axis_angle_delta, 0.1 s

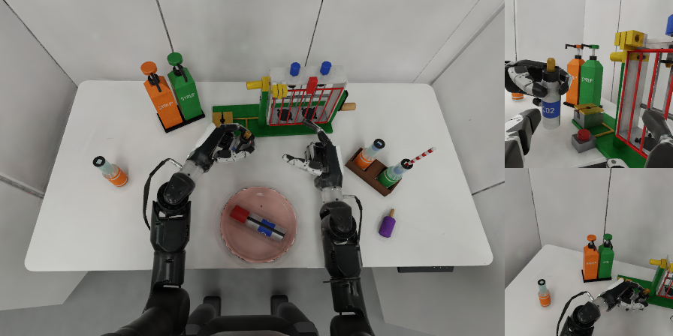R 485 -134 130, 46 88 13, 88 -47 6, 99, tips 0 87 186, 2 211 176, 0 118 110, -25 125 117, -49 124 113. L 478 -18 123, 1 -98 -21, 99 -1 12, 16, tips 3 134 186, 4 166 183, 10 119 114, 34 124 118, 58 125 113. Camera 151 2 717, 40 -3 -92, -2 -100 3

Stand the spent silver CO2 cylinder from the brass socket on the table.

left position: -0.8 -0.7 0.5; rotation: -0.84 0.54 0.00 10.5; gripper: 0.0; thumb: 0.0 0.0 0.0
